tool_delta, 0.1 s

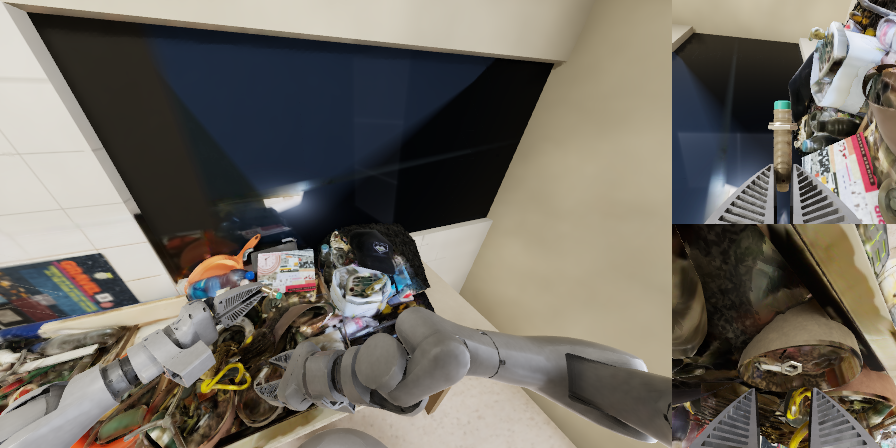R -160 534 212, -72 65 25, -30 4 -95, 47. L -207 405 353, 60 9 79, 0 99 -12, 13. Base. Camera 711, 0 50 86, 100 0 0

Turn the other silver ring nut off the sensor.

R495492490502495500502 L500500500500500500487 B500500500
